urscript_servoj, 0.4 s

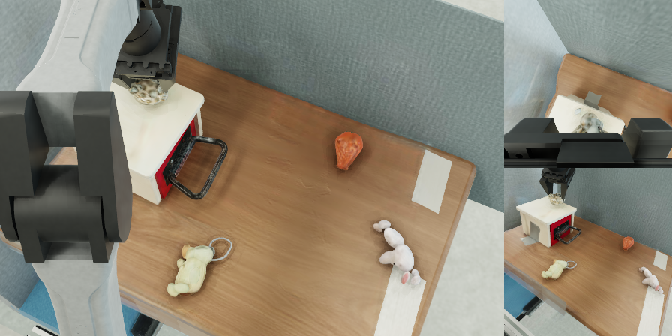R joints 25 119 103 -55 2 4, 399 183 127, 32 11 -94, 35 -94 1, 40. Camera 1 -162 846, 43 20 -88, 43 -90 0
servoj([0.4370, 2.0732, 1.7969, -0.9545, 0.0347, 0.0704])
rq_move(119)

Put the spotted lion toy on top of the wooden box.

servoj([0.4403, 2.0889, 1.7910, -0.9435, 0.0327, 0.0606])
rq_move(140)
